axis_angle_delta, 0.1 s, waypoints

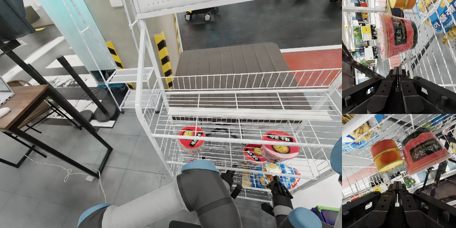R 480 -318 501, 94 -14 -31, 26 87 41, 2. L 533 -117 485, 81 -46 -36, -29 21 -93, 1. Camera 183 32 1400, 60 26 -75, 18 -97 -19

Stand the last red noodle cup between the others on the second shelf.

right position: 0.7 0.1 -1.2; rotation: -0.40 -0.32 0.86 1.4; gripper: 0.2
left position: 1.4 0.2 -1.1; rotation: -0.79 0.53 0.32 2.0; gripper: 0.0
